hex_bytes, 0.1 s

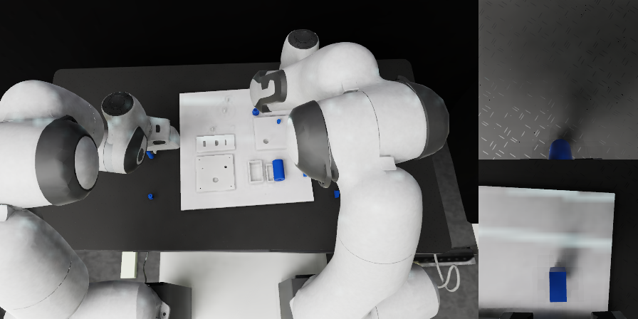R 138 988 561, 1 100 0, 99 -1 13, 31. L -280 1007 407, 0 100 0, 100 0 8, 15. Camera 1057, -1 94 35, 100 1 0

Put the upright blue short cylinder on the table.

8037FE82380080080097B7FF800806800800800FFF
